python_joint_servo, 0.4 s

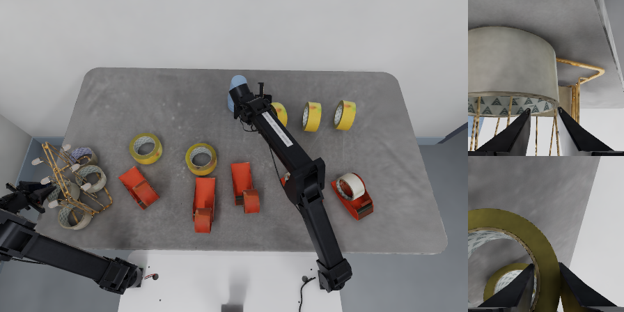R joints 28 145 140 -56 45 -62, 568 -133 122, 62 -46 -64, 72 1 69, 19. L joints 68 130 97 -71 53 -75, 273 609 60, 67 -43 -60, 51 86 -5, 22. Camera 0 1 907, 42 -1 -91, 1 -100 1
right.servo_j([0.494, 2.534, 2.448, -0.979, 0.785, -1.086])
right.gripper.move(0.019)
left.servo_j([1.184, 2.270, 1.693, -1.235, 0.925, -1.317])
left.gripper.move(0.022)

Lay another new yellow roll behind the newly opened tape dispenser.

right.servo_j([0.495, 2.511, 2.461, -1.062, 0.689, -0.956])
right.gripper.move(0.001)
left.servo_j([1.183, 2.270, 1.692, -1.236, 0.926, -1.316])
